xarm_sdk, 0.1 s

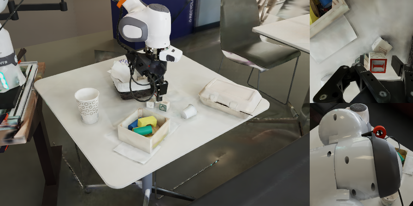R 605 -226 56, -1 -1 -100, -25 97 0, 57. Camera 428 -1177 684, 15 81 -57, 99 -17 1
arm.set_servo_cartesian([605.2, -225.5, 55.6, -179.8, -0.8, -165.6])
arm.set_gripper_position(547)

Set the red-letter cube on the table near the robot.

arm.set_servo_cartesian([610.3, -224.6, 53.4, -180.2, -0.3, -165.5])
arm.set_gripper_position(544)
